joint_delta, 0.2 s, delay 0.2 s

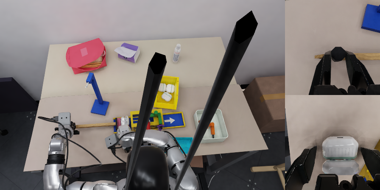R joints -93 3 80 26 17 66 59, 237 87 16, 0 0 -100, 97 25 0, 71. L joints -22 77 -2 8 -74 52 3, 328 340 83, 71 6 -70, 4 -100 -4, 20. Camera -49 21 1004, 49 -3 -87, -5 -100 1

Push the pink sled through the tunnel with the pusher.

R417423454382529572559502 L500500500500500500500487
